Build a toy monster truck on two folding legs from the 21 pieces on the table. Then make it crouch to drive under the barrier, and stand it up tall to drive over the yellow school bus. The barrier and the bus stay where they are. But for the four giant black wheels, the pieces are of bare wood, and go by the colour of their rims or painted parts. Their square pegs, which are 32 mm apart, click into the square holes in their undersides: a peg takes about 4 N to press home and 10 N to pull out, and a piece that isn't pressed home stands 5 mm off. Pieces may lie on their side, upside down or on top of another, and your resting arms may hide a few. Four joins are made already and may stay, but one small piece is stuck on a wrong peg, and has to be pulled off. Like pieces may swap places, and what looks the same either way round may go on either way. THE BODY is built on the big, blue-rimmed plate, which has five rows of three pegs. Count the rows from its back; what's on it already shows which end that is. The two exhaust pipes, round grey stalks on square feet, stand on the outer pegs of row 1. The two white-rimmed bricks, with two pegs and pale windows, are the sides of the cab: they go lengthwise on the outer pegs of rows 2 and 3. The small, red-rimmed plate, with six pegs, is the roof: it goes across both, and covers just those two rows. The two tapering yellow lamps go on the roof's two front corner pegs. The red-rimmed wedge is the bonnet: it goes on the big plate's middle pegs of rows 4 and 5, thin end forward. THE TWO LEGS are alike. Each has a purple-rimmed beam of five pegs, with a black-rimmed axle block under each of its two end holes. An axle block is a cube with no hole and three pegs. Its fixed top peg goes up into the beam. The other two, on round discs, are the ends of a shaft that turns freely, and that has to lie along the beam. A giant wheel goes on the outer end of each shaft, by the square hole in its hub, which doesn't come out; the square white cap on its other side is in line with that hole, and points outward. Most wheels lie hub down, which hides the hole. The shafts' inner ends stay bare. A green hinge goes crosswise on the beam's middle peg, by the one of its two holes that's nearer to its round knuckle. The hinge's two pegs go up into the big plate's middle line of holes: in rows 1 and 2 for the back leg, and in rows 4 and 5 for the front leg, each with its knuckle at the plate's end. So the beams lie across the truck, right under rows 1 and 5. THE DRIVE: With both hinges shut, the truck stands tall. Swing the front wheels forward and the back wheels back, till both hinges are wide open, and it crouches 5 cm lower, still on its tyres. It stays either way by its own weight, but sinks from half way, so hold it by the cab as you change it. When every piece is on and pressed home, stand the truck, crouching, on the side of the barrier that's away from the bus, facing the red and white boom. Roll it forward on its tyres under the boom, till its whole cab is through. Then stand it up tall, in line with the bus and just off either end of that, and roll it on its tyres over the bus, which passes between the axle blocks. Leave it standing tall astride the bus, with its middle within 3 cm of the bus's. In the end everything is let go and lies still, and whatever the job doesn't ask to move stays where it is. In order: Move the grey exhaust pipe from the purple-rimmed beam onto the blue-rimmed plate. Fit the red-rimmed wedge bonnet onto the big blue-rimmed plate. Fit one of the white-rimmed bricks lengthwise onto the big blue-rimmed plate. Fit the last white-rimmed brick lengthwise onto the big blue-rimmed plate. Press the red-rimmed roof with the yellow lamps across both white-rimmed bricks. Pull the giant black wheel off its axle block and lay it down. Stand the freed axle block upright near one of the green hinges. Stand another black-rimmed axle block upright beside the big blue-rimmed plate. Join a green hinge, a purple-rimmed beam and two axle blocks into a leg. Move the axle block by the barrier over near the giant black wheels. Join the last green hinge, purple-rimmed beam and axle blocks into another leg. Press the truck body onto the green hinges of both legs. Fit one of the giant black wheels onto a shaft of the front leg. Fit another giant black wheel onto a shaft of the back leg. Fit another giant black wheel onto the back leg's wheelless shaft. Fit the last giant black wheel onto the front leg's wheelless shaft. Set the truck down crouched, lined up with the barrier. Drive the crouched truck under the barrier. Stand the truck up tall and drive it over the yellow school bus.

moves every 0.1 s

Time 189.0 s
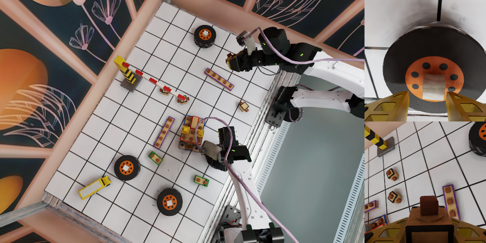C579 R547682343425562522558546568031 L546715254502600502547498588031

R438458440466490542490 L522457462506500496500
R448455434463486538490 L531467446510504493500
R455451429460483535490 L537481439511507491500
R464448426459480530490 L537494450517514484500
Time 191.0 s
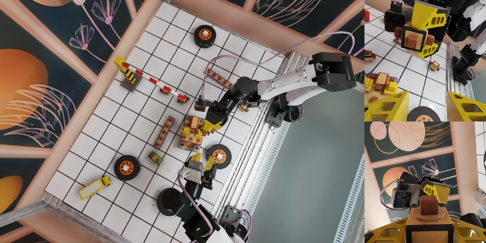C579 R523671276437493422511598482031 L524671250540519590588466467031

R504494497499497503490 L473473520524500527500
R503495498499498502490 L487484521516501518500
R502497498 L498495521510503510500
L500501516506502506500
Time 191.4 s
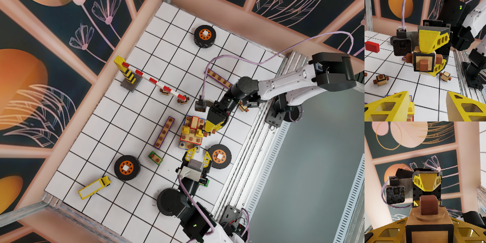C579 R524669275439491421509598481031 L522668254541512591591483461031

L498503512504500504500
L493503507503498504500
L493503506503498504500
L493504506503498504500
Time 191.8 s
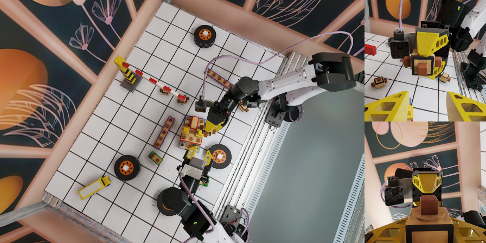C579 R524669275439490421509598481031 L522668255541512590591484461031

L493504506503498504500
L494503505502499503500
L496500504503499503500
L498497503503500503500
